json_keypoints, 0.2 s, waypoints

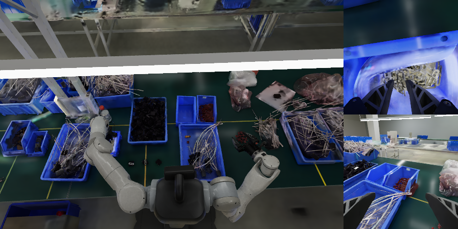R 359 -401 275, 88 37 -28, 39 -92 1, 82. L 477 480 58, 0 -1 -100, -98 22 0, 21. Camera -157 36 1321, 56 -2 -83, -4 -100 -1
{"right": {"points": [252.9, -445.9, 308.7, 339.1, -353.9, 275.1, 379.2, -448.1, 275.8]}, "left": {"points": [476.4, 480.5, 177.8, 456.6, 484.1, 57.8, 496.4, 475.1, 57.8]}}

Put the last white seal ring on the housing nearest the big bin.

{"left": {"points": [476.6, 480.2, 173.2, 457.2, 483.4, 53.1, 496.3, 474.7, 53.3]}}
